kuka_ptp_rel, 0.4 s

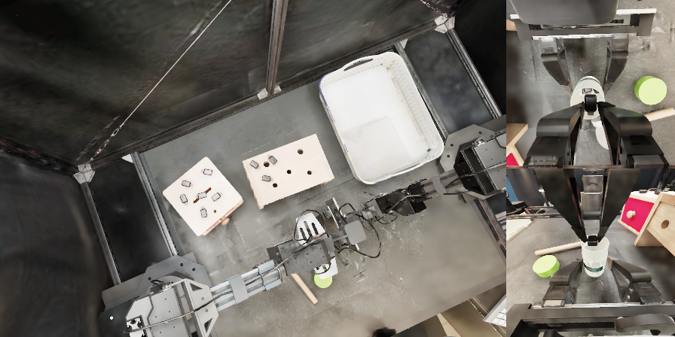R joints 0 31 36 0 -52 0, -6 69 38, -2 97 -25, 100 2 0, 46. L joints -3 7 19 2 57 -1, -10 78 92, 0 -14 -99, -100 2 0, 14. Camera 77 207 1058, 15 -7 -99, -40 -92 0

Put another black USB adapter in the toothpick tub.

R: GRIP(0.7)
L: PTP_REL {A1 0.06, A2 0.08, A3 -0.07, A4 0.07, A5 0.03, A6 -0.18}
L: GRIP(28.7)
